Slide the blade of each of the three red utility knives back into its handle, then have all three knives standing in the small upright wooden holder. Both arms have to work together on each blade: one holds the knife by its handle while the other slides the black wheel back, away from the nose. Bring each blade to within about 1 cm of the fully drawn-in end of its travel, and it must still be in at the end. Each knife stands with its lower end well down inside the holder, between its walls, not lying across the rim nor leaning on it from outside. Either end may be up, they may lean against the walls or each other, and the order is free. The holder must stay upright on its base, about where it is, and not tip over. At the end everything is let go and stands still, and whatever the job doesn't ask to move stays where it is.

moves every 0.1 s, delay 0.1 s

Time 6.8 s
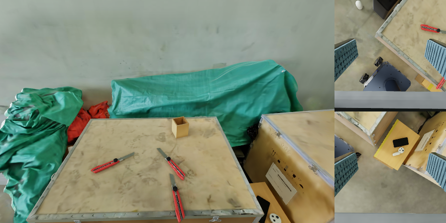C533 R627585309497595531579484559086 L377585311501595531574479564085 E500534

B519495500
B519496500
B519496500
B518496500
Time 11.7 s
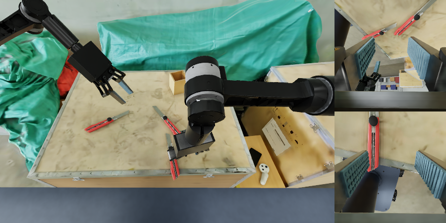C553 R513645301500598520597496523060 L464616347560577476537500593046 E500553

R479519497497501504500
R490509499
R497502499
hold
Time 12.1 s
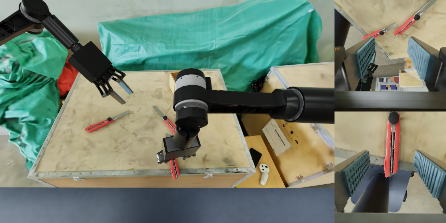C553 R508649300496598517598500521060 L464616347560577476537500593046 E500553

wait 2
R501505498
R501509495
R501517491500500500495
R502524488500500500495
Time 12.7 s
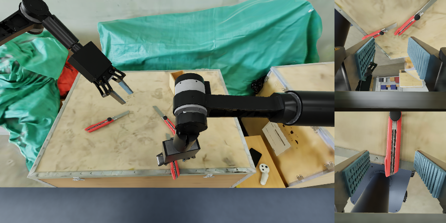C553 R508652299496598517598500522059 L464616347560577476537500593046 E500553

R502527487499499500493
R502527489
R501522493500500500494
R501517496
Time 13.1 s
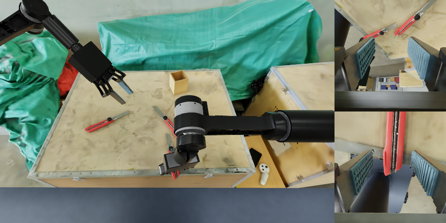C553 R509663295496598517597500523052 L464616347560577476537500593046 E500553

R501511498
R500506500
R500502500500500500460
R500500500500500500460
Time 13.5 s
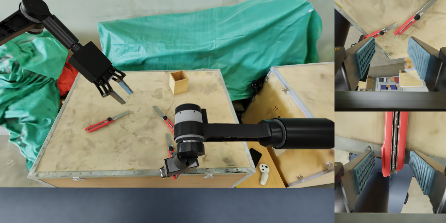C553 R509667294496598517597500522036 L464616347560577476537500593046 E500553

R500500500500500500464
R500500500500500500470
R500500500500500500470
R500500500500500500470
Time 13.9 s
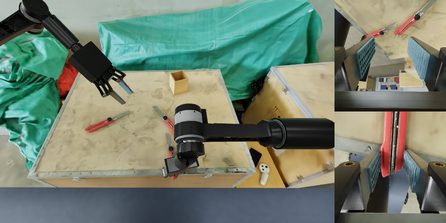C553 R509667294496598517597500522031 L464616347560577476537500593046 E500553

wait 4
R500496500
R500491500
R501481503501495501490
R501473506503490501490
R503470513505484502490 L501500500
